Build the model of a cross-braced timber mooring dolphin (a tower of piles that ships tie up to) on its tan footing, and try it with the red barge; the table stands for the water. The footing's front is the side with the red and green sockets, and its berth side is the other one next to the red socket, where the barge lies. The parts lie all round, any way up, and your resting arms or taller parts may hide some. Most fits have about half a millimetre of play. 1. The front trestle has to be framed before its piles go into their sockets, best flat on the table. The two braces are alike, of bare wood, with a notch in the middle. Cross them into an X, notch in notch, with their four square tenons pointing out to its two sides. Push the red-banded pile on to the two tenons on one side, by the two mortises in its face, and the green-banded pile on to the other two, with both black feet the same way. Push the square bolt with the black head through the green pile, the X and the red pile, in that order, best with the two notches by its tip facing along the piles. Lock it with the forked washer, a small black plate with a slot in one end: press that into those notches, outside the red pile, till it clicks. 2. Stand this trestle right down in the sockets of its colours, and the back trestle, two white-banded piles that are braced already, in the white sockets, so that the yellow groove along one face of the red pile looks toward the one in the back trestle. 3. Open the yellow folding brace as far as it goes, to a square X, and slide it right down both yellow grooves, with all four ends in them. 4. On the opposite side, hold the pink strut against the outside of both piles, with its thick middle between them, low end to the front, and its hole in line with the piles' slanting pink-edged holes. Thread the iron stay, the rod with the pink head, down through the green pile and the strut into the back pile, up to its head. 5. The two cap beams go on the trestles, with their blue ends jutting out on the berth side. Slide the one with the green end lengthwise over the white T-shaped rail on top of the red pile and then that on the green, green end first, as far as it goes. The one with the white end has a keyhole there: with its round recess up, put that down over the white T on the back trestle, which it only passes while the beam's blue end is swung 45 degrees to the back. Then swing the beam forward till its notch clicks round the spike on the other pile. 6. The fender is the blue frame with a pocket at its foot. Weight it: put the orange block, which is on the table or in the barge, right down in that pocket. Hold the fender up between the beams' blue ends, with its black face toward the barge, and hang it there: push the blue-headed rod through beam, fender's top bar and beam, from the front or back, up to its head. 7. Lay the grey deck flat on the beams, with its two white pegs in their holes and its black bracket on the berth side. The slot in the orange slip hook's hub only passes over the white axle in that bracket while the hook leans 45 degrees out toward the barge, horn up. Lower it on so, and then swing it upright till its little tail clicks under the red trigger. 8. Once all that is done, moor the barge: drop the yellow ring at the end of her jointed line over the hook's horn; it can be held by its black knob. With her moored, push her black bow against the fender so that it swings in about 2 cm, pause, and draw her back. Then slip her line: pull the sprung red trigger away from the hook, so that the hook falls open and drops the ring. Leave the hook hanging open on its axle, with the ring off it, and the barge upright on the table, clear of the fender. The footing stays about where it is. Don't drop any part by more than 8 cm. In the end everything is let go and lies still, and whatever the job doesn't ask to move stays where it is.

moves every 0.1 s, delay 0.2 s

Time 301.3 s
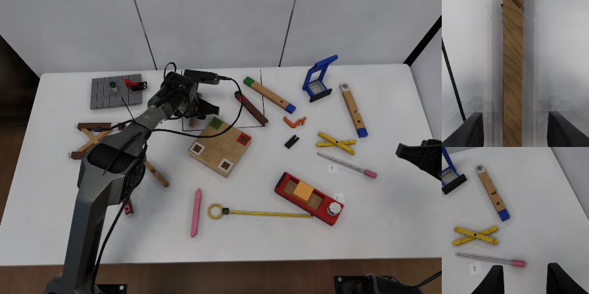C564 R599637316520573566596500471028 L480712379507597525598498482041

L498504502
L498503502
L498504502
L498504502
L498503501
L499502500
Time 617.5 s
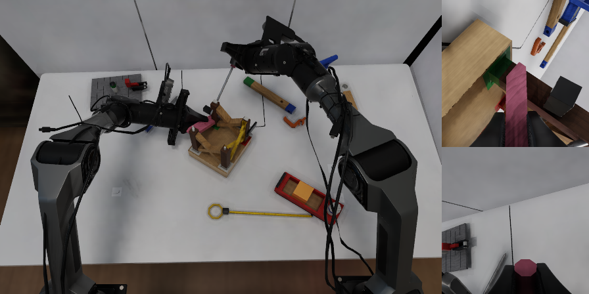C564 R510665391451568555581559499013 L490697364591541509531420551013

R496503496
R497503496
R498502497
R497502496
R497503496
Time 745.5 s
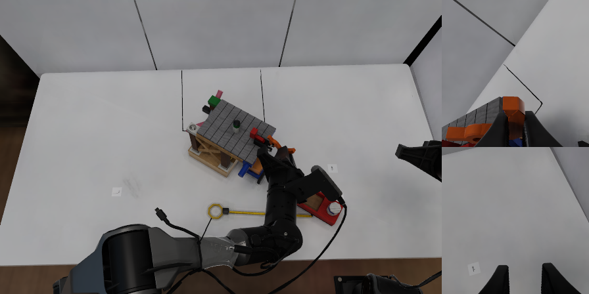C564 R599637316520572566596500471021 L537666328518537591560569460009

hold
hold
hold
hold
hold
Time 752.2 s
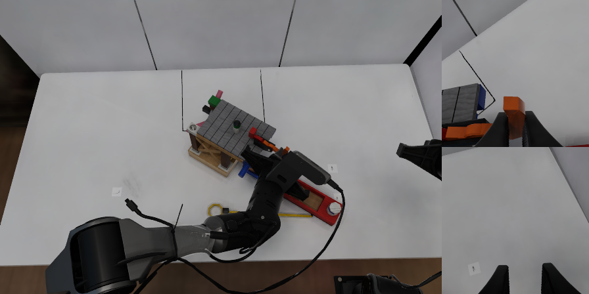C564 R599637316520573566596500471021 L536669328535550580580529447009

L500494500493501489492
L500495501494501490492
L500495501494501490492
L499495500494501490492
L499495500494501490492
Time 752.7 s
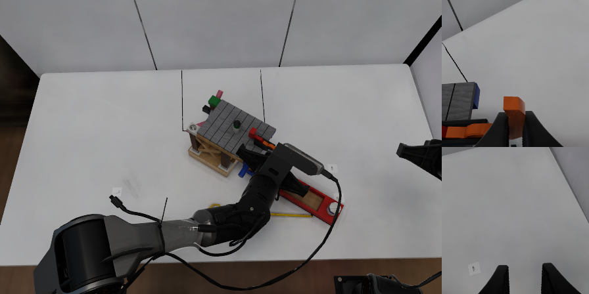C564 R599637316520573566596500471021 L536667328542552574583510445009

L499495501494501490492
L499494501494501490492
L499495501496501494492
L499496500498501497492
L500496500
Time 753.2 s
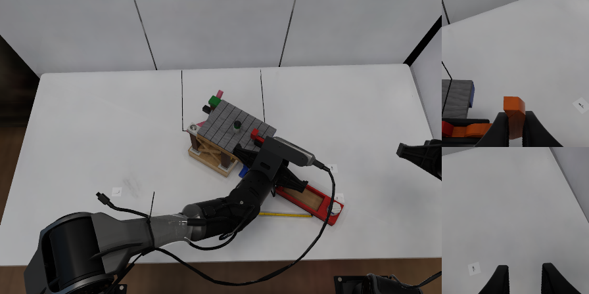C564 R599637316520573566596500471021 L536667329549552570584495445009

L500496500
L500496500
L500496500
L500497500
L500497500
L500497500
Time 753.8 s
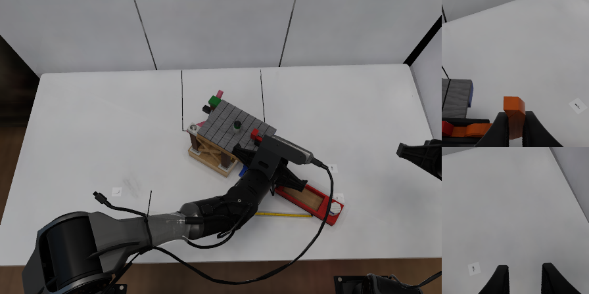C564 R599637316520573566596500471021 L535666329550552569583494445009

L500497500
L500498500
L500498500
L500498500
L500498500
hold
R494508498497497501537 L501499500500500500514
R487517497493494502537 L501499500500500500507
R478529496488490504522 L501498500
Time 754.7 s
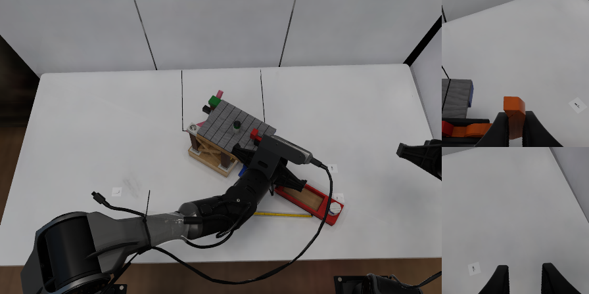C564 R599637316520573566596500471028 L535666329550552569583494445010

R471539495484487505500 L502496501
R464549493479484505500 L498494495
R460554492475482505500 L494491490
R458560488471481504500 L490488485
R458564484469481503500 L489485482
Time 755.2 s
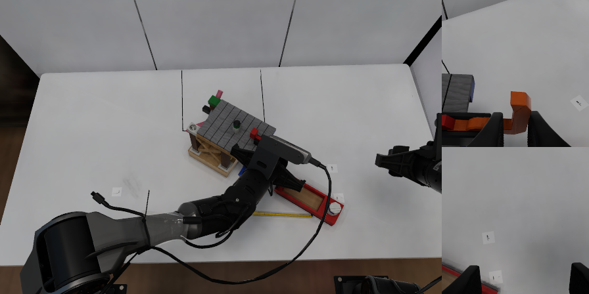C564 R588650315506586551599500489057 L534667328549553569584494445016

R462566480470482501500 L485478480
R468566477471484500500 L480472479
R477560475474488499500 L468466482502498500500
R484555476478491498500 L457463484502497501500
R490547483486495499500 L442464492501493502500
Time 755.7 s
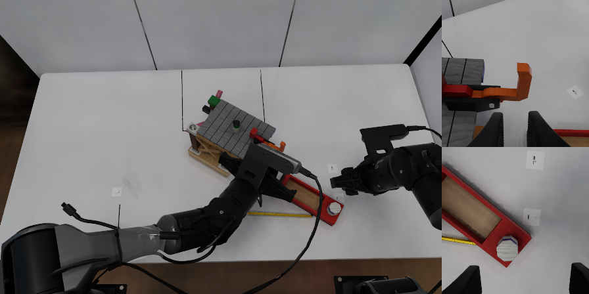C564 R574677309498599512599501513057 L526659320549553569584493446016

R495541489492497500500 L432466498500491503500
R498526494497499500500 L425473505499488504500
R498514496 L421479509498486505500
R499506496 L419486510496485506500
R499504496 L418489510495485506500
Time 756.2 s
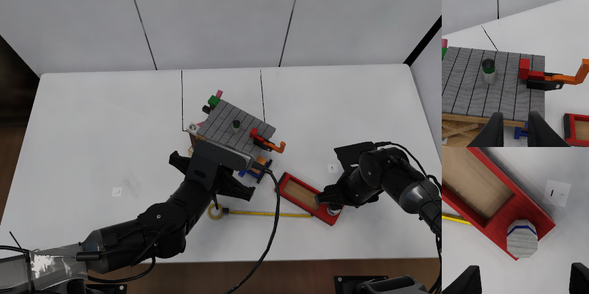C564 R571691306499600500598501518057 L498646319537555575590497458016

R500504495 L418492507494485506500
R500503494 L419494504493485505500
R500503495 L420495498492484504500
R500502497 L420496494491484503500
L420495489491483502500
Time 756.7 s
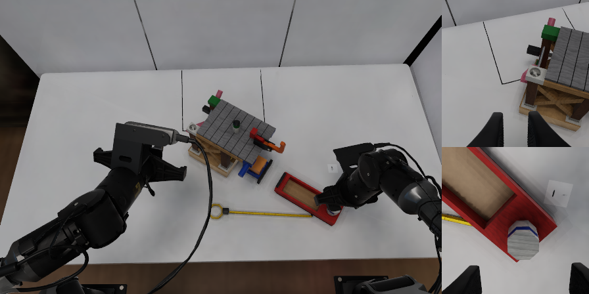C564 R571691305499600499598501519057 L463643322514564576598500482016

L421494485492483501500
L425491482494482499500
L428488480496482498500
L439485483498483498500
L447484487501485498500
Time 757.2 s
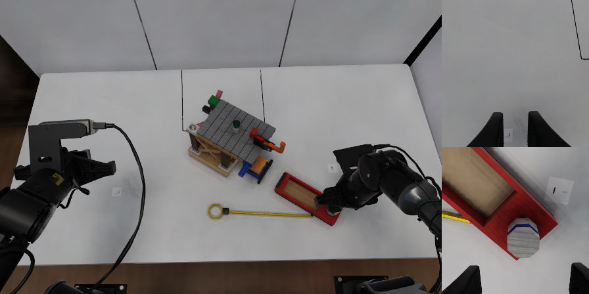C564 R571692305499600499598501519057 L427643315492574567599500512016

L458487492503487499500
L462489496504488500500
L479489501504493500500
L490489504505497501500
L498489506505500501500
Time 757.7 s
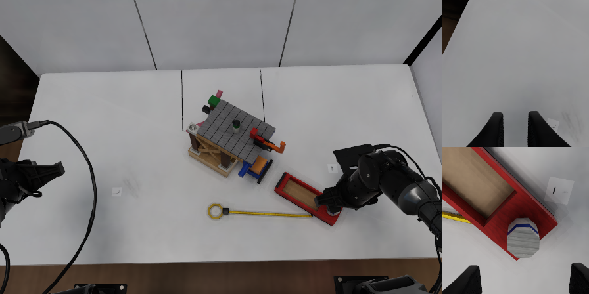C564 R571692305499600499598501519057 L408641309480576562595499532016

L499489507505501501500
L499490506504501501500
L499490506504501501500
L499491505503500501500
L500494503
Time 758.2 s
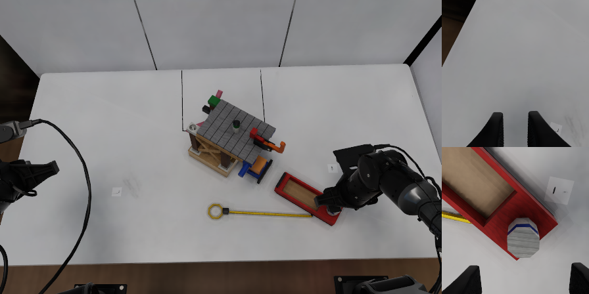C564 R571692305499600499598501519057 L408640310480574564595498532016

L500497502
hold
hold
hold
hold
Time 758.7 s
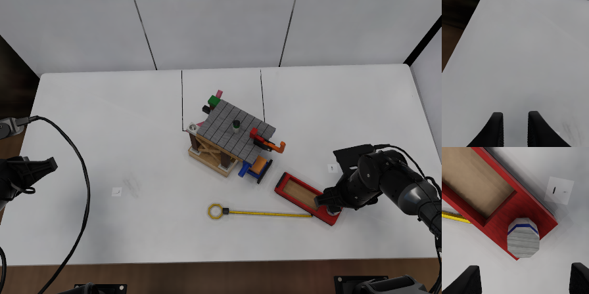C564 R571692305499600499598501519057 L408638311479573566595498532016

R500510501
R500520501
R500519501
R500519501
R500518501
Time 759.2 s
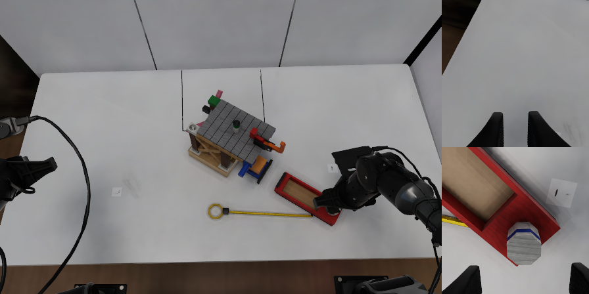C564 R571696305499600499598501519057 L408638311479573566595498532016

R500518501
R500515501
R500509501
R500508501
R500508500
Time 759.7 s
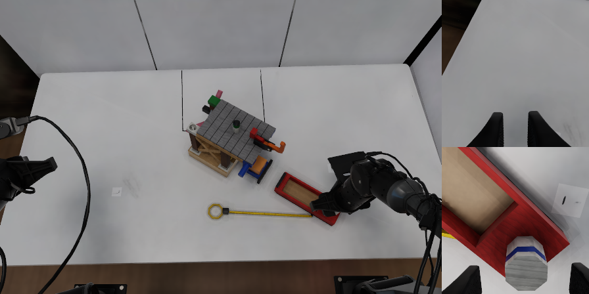C564 R571702305499600499598501519057 L408638311479573566595498532016

R500510500
R500510500
R501510500
R501507500
R501504500
